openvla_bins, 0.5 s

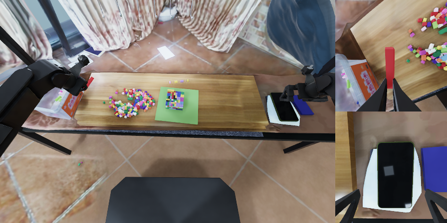R 558 -57 660, -1 26 97, 100 2 0, 100. L -346 -101 617, 4 9 100, 83 55 -9, 8. Base. Camera 612, 0 -50 -87

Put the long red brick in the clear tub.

128 128 128 128 128 128 255 43 129 122 125 125 50 17 128 128 128
